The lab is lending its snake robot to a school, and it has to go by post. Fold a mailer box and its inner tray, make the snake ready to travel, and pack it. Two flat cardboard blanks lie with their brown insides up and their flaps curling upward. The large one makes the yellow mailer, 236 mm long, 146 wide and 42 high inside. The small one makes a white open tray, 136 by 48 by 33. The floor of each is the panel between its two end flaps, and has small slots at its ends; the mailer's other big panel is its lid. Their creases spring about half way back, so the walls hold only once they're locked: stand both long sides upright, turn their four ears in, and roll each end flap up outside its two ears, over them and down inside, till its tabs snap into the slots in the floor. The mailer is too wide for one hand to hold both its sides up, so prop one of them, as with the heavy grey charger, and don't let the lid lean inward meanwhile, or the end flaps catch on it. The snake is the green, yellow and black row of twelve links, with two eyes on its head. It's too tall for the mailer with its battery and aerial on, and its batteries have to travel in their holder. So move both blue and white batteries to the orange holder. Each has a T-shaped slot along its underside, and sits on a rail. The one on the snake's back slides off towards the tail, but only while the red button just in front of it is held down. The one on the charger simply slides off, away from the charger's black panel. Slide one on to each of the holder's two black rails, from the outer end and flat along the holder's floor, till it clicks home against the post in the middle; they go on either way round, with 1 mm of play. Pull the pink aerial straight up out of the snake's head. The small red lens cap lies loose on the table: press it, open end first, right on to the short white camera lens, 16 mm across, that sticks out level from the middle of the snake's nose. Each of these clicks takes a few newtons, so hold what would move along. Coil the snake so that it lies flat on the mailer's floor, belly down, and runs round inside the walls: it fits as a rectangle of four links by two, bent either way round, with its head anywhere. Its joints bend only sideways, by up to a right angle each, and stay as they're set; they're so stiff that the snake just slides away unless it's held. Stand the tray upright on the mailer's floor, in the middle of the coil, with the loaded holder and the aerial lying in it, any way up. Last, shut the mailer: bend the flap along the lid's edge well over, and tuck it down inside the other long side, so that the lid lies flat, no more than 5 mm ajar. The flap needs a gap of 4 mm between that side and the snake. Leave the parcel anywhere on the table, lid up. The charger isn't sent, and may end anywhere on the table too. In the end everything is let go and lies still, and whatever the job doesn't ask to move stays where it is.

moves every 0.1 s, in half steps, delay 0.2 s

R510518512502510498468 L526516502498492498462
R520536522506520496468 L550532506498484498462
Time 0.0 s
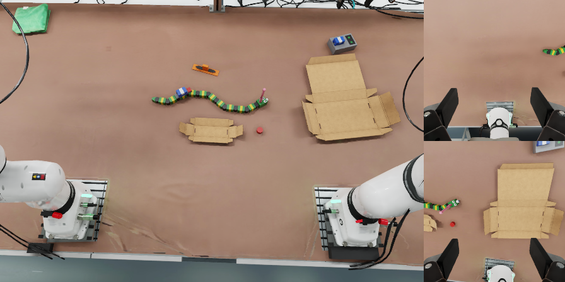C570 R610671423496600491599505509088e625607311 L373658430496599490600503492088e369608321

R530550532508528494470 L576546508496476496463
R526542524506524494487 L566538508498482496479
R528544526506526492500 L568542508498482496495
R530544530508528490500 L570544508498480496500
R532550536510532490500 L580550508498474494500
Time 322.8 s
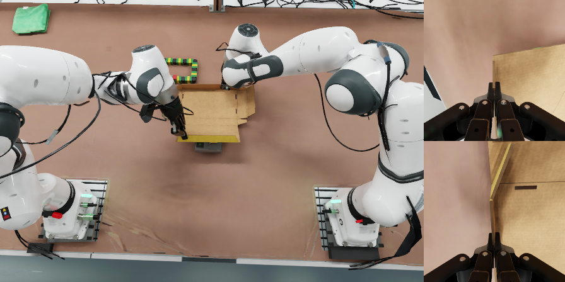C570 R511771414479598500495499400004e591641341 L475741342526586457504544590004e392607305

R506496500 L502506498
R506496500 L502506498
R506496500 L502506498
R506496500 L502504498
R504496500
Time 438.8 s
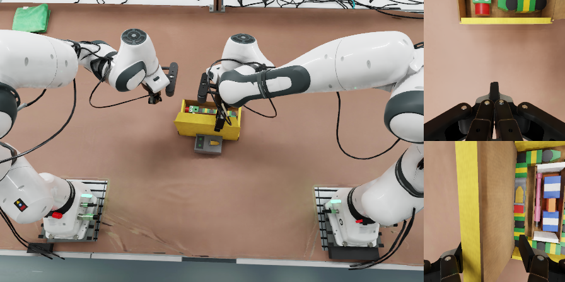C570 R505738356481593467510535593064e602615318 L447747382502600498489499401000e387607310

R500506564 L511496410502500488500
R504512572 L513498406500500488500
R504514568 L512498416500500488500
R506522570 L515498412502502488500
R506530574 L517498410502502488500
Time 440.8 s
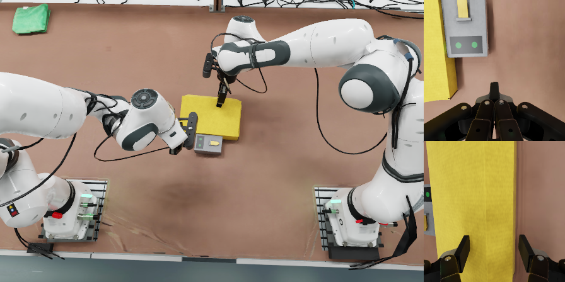C570 R507758388479592465511537592064e596635340 L475751336518598497486500401000e389605299

R502494498 L588528481
R502496496 L586530481
R500496496 L582530484
R500498496 L572538490
R500498496 L564544494
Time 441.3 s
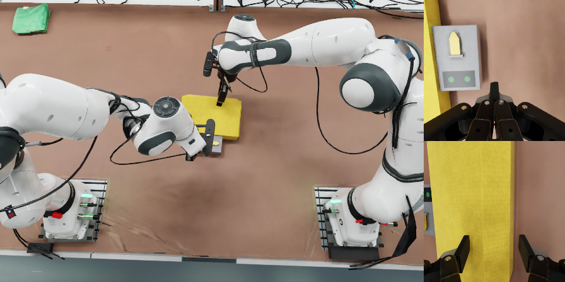C570 R507757389479591465511537592064e596635340 L487753332518598497486499401000e398609302

L548560502
L534566510
L526560512
L520556514
L520548514
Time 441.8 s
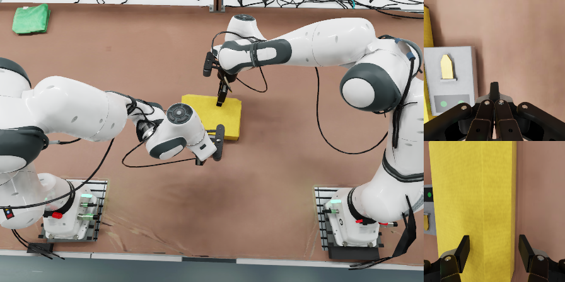C570 R507757388479591465510538592064e597635340 L494761330518598496487499401000e406613305

L518542514
L516538514e530526524
L516532512e526524522
L516528516
L516526518
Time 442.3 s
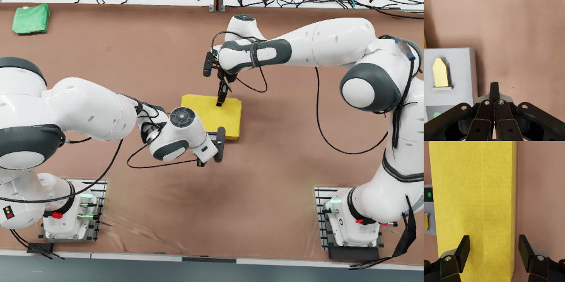C570 R507757388479591465510538592064e597635340 L495766330518598497486499401000e410616307

L518526520
L518524518
L518522514
L516520510
L516516506
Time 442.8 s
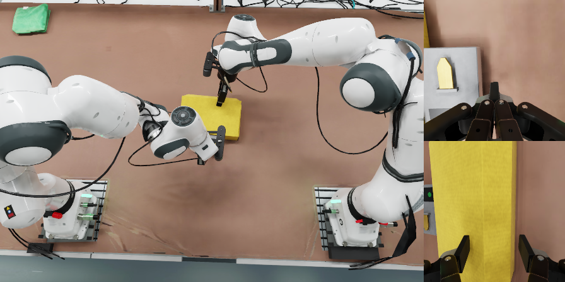C570 R507757388479591465510538592064e597635340 L495768333517598497487499401000e412618309

L514516506
L514514506
L514514506
L512514504
L510512502
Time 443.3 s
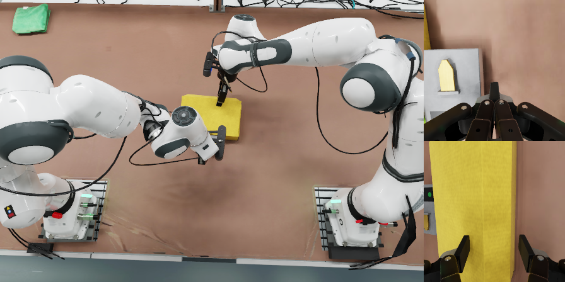C570 R507757388479591465510538592064e597635340 L496769333518598498486500401000e413619310

L506506500
hold
hold
L498496502
L498496502
